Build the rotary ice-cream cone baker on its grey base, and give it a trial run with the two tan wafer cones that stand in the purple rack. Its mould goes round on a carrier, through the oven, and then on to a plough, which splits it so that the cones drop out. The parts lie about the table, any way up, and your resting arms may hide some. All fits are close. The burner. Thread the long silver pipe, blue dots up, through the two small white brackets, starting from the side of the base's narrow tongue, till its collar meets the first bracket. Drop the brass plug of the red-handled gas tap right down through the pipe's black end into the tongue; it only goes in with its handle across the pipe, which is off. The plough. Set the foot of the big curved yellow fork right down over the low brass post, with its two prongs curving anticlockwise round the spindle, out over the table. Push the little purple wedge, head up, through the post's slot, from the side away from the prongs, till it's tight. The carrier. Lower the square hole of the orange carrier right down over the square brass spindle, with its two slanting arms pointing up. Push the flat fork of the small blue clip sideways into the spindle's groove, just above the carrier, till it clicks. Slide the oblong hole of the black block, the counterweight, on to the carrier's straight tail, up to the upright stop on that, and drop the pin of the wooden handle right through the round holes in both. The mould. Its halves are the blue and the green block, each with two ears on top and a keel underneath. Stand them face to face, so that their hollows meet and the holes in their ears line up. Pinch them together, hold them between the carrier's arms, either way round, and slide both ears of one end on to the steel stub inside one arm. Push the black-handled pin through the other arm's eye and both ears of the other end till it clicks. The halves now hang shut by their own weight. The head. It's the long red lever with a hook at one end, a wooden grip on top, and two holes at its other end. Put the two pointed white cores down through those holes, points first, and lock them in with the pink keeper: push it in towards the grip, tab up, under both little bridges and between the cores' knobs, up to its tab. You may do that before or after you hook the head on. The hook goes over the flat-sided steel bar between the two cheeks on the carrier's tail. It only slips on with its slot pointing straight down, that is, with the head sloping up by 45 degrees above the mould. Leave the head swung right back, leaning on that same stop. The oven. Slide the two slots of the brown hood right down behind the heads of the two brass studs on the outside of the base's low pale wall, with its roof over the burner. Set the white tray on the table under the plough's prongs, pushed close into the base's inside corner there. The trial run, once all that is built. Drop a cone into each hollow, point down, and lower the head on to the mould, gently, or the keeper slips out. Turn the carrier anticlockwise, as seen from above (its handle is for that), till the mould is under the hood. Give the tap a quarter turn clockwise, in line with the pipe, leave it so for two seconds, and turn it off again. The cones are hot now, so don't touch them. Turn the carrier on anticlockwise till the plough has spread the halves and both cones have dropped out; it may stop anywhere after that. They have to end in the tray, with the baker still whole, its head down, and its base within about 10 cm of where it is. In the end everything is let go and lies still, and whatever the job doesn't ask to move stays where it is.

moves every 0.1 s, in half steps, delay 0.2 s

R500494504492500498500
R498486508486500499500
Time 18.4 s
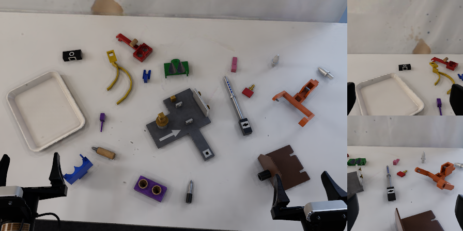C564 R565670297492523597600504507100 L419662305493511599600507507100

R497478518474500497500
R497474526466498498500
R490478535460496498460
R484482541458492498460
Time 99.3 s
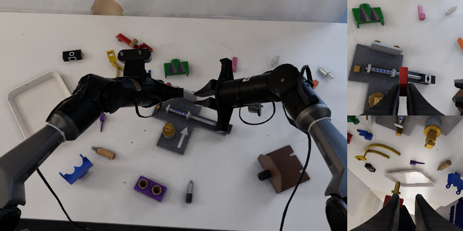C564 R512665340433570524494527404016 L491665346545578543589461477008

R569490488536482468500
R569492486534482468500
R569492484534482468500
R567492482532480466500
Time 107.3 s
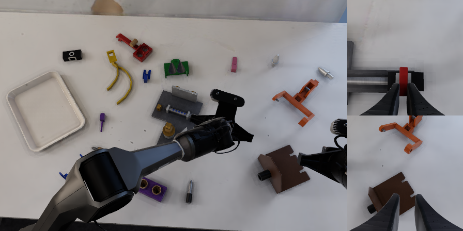C564 R577658306511580559599498484016 L530703341518587546593500464008

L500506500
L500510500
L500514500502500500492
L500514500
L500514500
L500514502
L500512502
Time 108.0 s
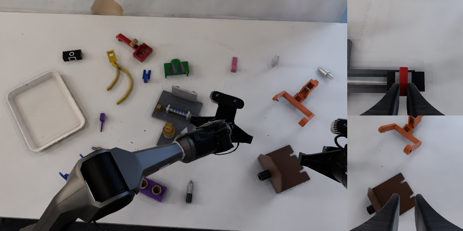C564 R577658306511580559599498484016 L530705341518587547593500464008

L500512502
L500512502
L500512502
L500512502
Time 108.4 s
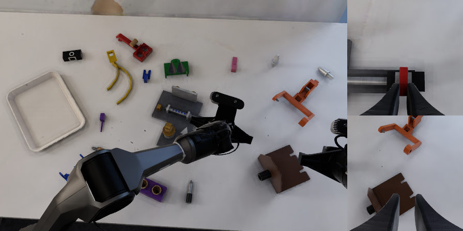C564 R577658306511580559599498484016 L530705341518586547593500464008

L500512502
L500512502
L500510502
L500510502
L500510502
L500510502
L500510502
L500510502
L500510502500500500514
L500510500500500500509
L498510500500500500505
L496498500
L496488502
L498486504
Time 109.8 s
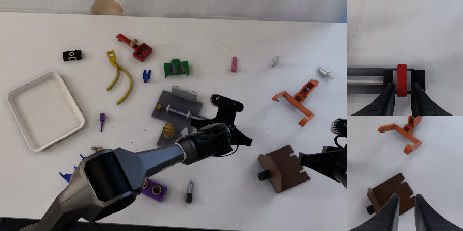C564 R577658306511580559599498484016 L530708340518587546593500463017

L492466492
L487448481
L468436502502492500500
L455426524506484500500
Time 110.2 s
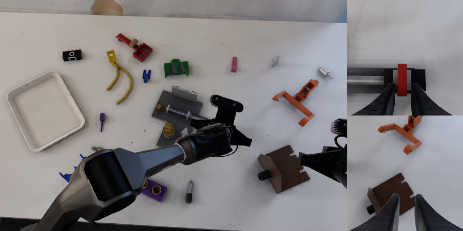C564 R577658306511580559599498484016 L529707340518587546593500463017

L459442528506484500500
L448458547506482500500
L441468559508480500500
L436470571508478500500
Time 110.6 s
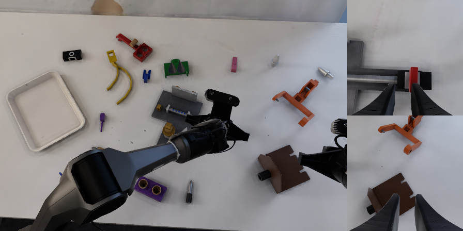C564 R577658306511580559599498484016 L525701342517585549595500468017

L436468575510478497524
L436466573510478497524
L438466571512478497512
L436466570512480497500
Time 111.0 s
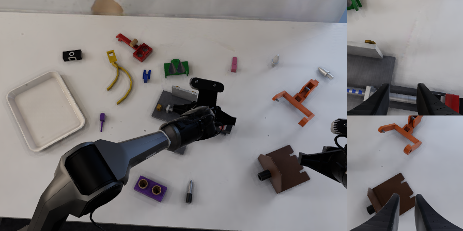C564 R577658306511580559599498484016 L515700354510584554598501479040

L433468568512480495500
L431470566510480497500
L429468564510480497500
L429466564510480497500
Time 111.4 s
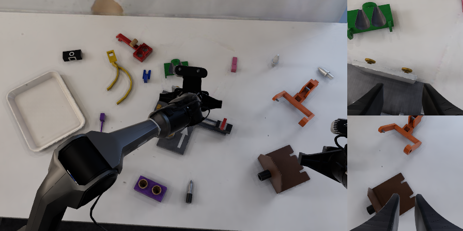C564 R577658306511580559599498484016 L505699365505581559599501490040

L429466562512480497500
L425466560512480497500
L423468558512480497500
L423470554510480497500
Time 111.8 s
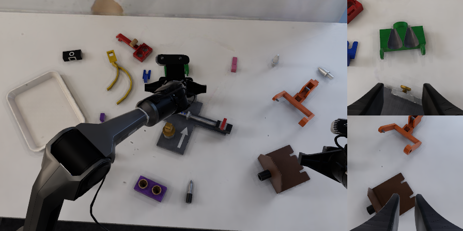C564 R577658306511580559599498484016 L494698374500578562600501500040

L419470552510480499500
L417470550510480499500
L416470548510480499500
L414472545510480499500
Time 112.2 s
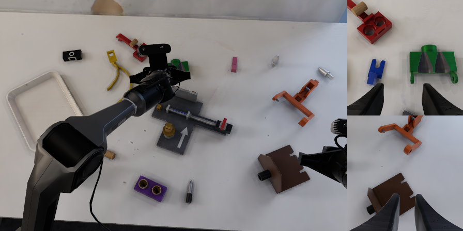C564 R577658306511580559599498484016 L482696383494575565600500510040

L414476541510480501500
L414478539510480501500
L410484535508480502500
L408490533506480502500
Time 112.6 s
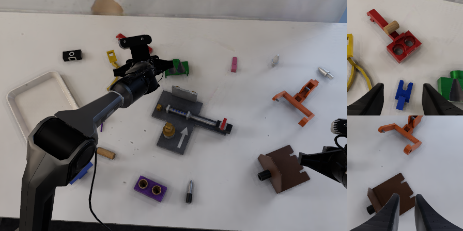C564 R577658306511580559599498484016 L469695390488572568598499519040

L407496529504482504500
L437494517502486504500
L447502513500488504500
L450508511500490504500
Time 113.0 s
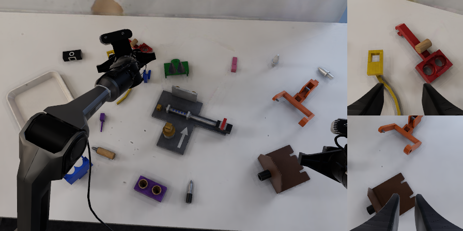C564 R577658306511580559599498484016 L456696395481571568596499528040

L451508513500490504500
L451506513500490502500
L463504514502492502500
L475500515502494502500
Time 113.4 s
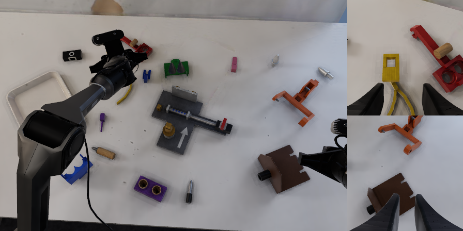C564 R577658306511580559599498484015 L450700396478572566595500531040

L483498517
L487492519
L489486519
L487484519
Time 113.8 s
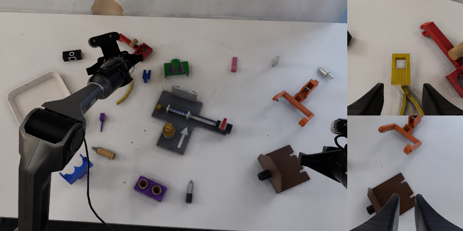C564 R577658306511580559599498484015 L448704397477572565595501532040

L487484519
L487484517
L489480515
L491478511
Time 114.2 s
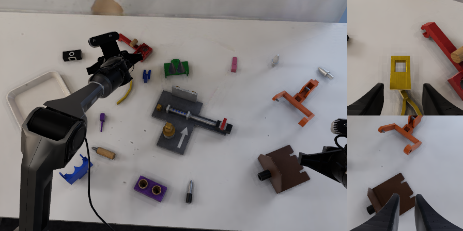C564 R577658306511580559599498484015 L447706399477572565595501533040

L491476511
L490474509
L490474509
L490474509
L490474509
L490474509
L492478506
